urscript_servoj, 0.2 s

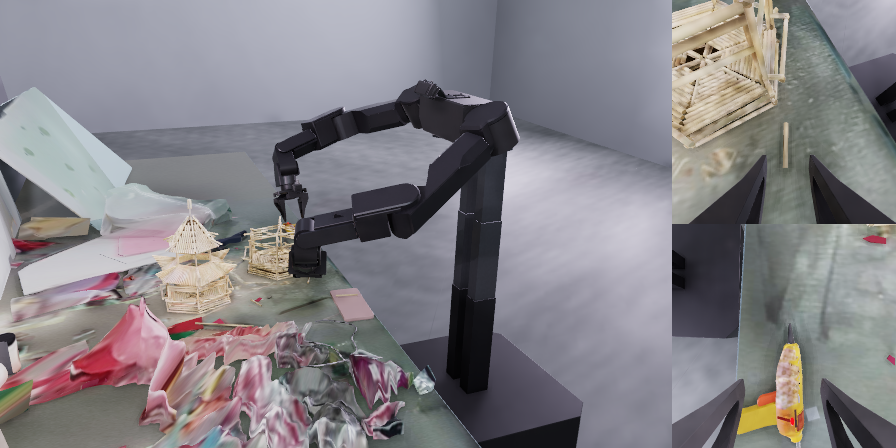R joints -59 54 73 -74 -38 69 27, 414 -307 62, -2 39 -92, 100 3 -1, 59. L joints 63 -19 -73 44 -11 -76 36, 490 88 36, -25 -69 -67, -94 35 -1, 32. Camera 997 1682 791, -33 -88 -34, -94 35 0
servoj([-1.0298, 0.9505, 1.2816, -1.2864, -0.6590, 1.2076, 0.4772]) # right
rq_move(106) # right
servoj([1.0934, -0.3382, -1.2730, 0.7617, -0.1961, -1.3215, 0.6313]) # left
rq_move(172) # left

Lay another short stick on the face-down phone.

rq_move(103) # right
servoj([1.0930, -0.3325, -1.2779, 0.7575, -0.1997, -1.3179, 0.6479]) # left
rq_move(169) # left
